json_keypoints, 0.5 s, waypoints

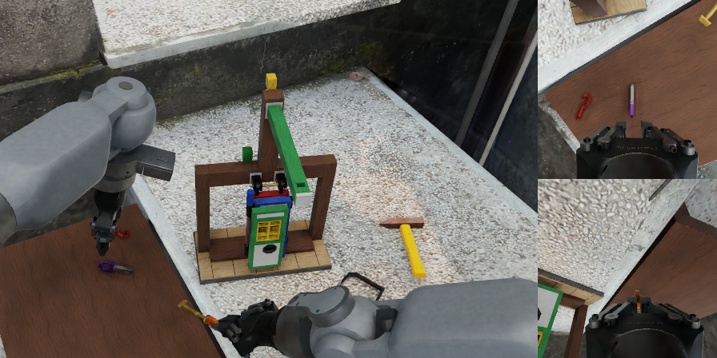R 498 -5 61, 48 55 -69, -76 65 -1, 6. L 650 192 76, 2 19 -98, -100 7 -1, 22. Camera 2 3 869, 71 -10 -69, -7 -100 7
{"right": {"points": [440.6, -70.1, 143.5, 507.6, -12.9, 61.1, 488.0, 3.8, 60.7]}, "left": {"points": [647.0, 168.8, 193.6, 629.0, 193.1, 75.7, 670.5, 190.1, 76.1]}}

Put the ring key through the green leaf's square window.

{"right": {"points": [445.5, -110.8, 154.0, 540.8, -98.0, 81.5, 536.0, -78.5, 81.4]}, "left": {"points": [647.1, 168.0, 193.2, 629.2, 192.7, 75.3, 670.8, 189.6, 75.8]}}
